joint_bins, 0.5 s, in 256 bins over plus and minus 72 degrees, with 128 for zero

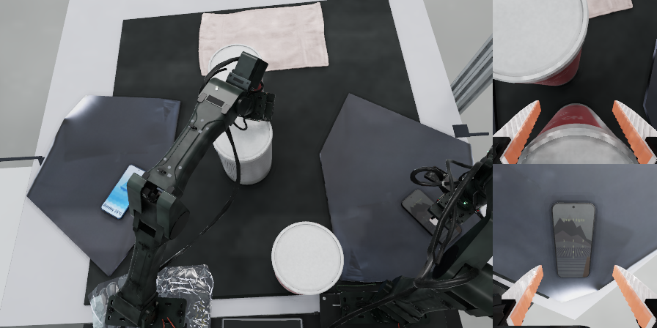R joints -38 96 63 -57 -1 -76, 223 -468 95, 0 0 -100, 61 -79 0, 90. L joints -28 136 136 -61 -8 -16, 498 10 186, 49 -11 -87, -23 -97 0, 90. Camera 17 -33 957, 38 7 -92, -2 -100 -8

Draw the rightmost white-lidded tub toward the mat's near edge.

128 128 128 128 128 128 254 125 107 97 132 126 120 254
